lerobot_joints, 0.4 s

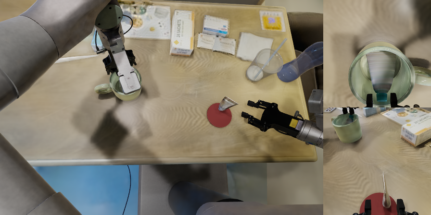R joints -31 35 -3 -121 19 18 37, 308 -111 120, 50 76 -42, 80 -59 -11, 37. L joints -95 46 116 -77 1 -38 -66, 446 271 103, -8 -6 -99, -37 93 -2, 26. Camera 154 204 707, 27 -8 -96, -3 -100 8
{"right_j1.pos": -30.6, "right_j2.pos": 35.2, "right_j3.pos": -3.2, "right_j4.pos": -121.3, "right_j5.pos": 18.8, "right_j6.pos": 17.9, "right_j7.pos": 37.3, "right_grip.pos": 53, "left_j1.pos": -94.9, "left_j2.pos": 46.4, "left_j3.pos": 116.4, "left_j4.pos": -76.7, "left_j5.pos": 1.3, "left_j6.pos": -38.4, "left_j7.pos": -66.4, "left_grip.pos": 37}

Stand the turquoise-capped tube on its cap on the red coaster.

{"right_j1.pos": -30.6, "right_j2.pos": 35.2, "right_j3.pos": -3.2, "right_j4.pos": -121.3, "right_j5.pos": 18.8, "right_j6.pos": 17.9, "right_j7.pos": 37.3, "right_grip.pos": 55, "left_j1.pos": -97.3, "left_j2.pos": 44.1, "left_j3.pos": 122.4, "left_j4.pos": -75.5, "left_j5.pos": -0.1, "left_j6.pos": -38.5, "left_j7.pos": -62.7, "left_grip.pos": 39}
